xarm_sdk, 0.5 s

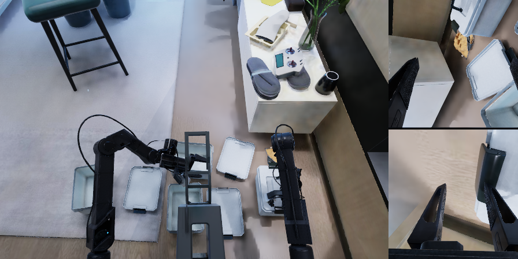R 124 -393 177, -36 2 -93, 93 -7 -36, 42. L 282 -29 311, -11 -93 -35, -30 36 -88, 92. Camera -119 7 1291, 53 0 -85, -3 -100 -2
right.set_servo_cartesian([124.2, -393.4, 177.4, -158.8, 0.6, 85.9])
right.set_gripper_position(381)
left.set_servo_cartesian([282.0, -29.2, 311.5, -111.5, -18.7, -179.3])
left.set_gripper_position(844)

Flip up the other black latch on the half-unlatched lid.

right.set_servo_cartesian([126.7, -392.8, 167.2, -158.4, 0.4, 85.7])
right.set_gripper_position(392)
left.set_servo_cartesian([282.1, -29.2, 311.5, -111.5, -18.7, -179.3])
left.set_gripper_position(849)
